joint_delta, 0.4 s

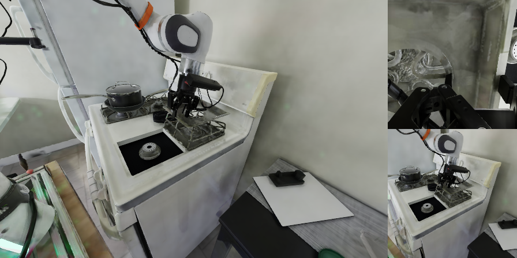R joints 18 15 -27 -116 10 116 -89, 516 -63 96, -24 6 -97, -93 27 25, 59. Camera 151 -411 353, 68 51 -53, 62 -78 5

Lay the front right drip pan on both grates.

R497523507510510506482512
